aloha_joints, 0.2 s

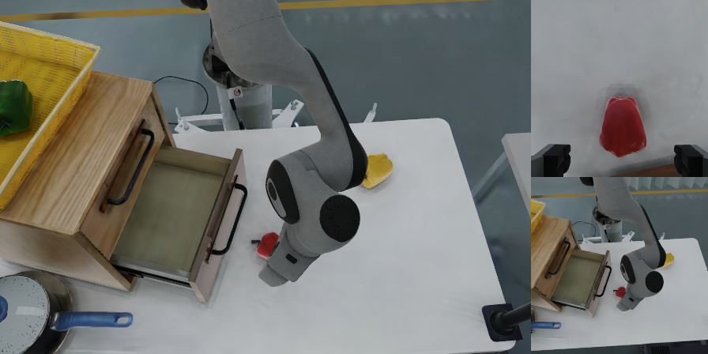R joints -5 47 18 -84 -27 111 17, 658 65 110, -22 -25 -94, 78 -63 -2, 76. Camera 981 12 997, -48 2 -88, 9 100 -2
[-0.081, 0.819, 0.306, -1.459, -0.470, 1.930, 0.293, 0.97]

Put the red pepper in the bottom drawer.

[-0.087, 0.850, 0.277, -1.520, -0.501, 2.024, 0.313, 1.00]
